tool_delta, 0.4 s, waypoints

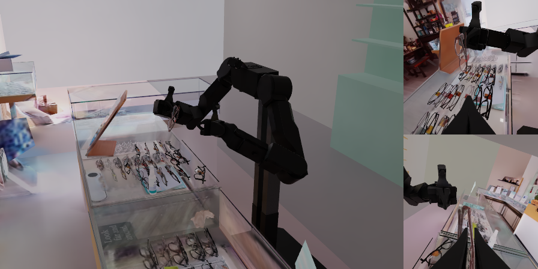R -132 547 1829, 38 -16 -91, -90 -28 -32, 8. L -11 580 1707, -68 12 72, 72 23 65, 0. Base. Camera 1010, 0 34 94, 100 0 0

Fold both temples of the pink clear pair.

R474510453485471503492 L483487456526486485500 B500500500
